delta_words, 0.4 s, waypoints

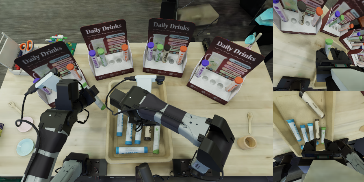R 39 730 184, 23 97 4, 97 -22 -11, 36. L -216 671 307, 6 75 66, 83 -41 39, 27. Camera 844, -1 90 43, 100 2 0

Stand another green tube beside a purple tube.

R right 17 down 9 near 13 tipnear 4 tipright 5 close 1 L left 55 up 25 near 9 tipaway 11 ccw 3 tipleft 13 close 16
